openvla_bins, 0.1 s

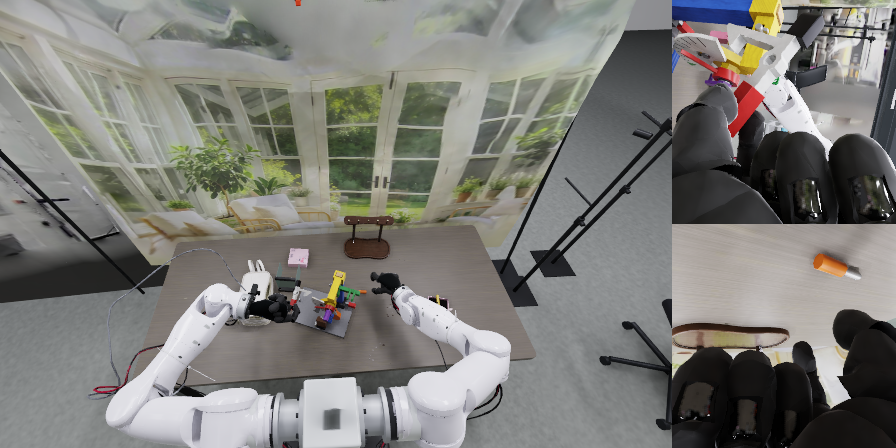R 166 266 1319, -65 39 66, -4 84 -53, 32, tips -20 -131 206, -8 -165 201, -10 -118 108, 4 -116 106, 15 -113 97. L -148 280 1027, 50 6 87, 86 9 -50, 13, tips -8 146 195, -1 153 180, -8 128 111, 4 125 96, 20 119 86. Camera 1268, -1 -65 -76

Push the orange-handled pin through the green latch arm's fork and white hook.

127 130 131 124 128 130 90 128 128 128 128 128 128 128 128 128 128 128 128 128 128 128 128 128 128 128 128 128 0 128 128 128 128 128 128 128 128 128 128 128 128 128 128 128
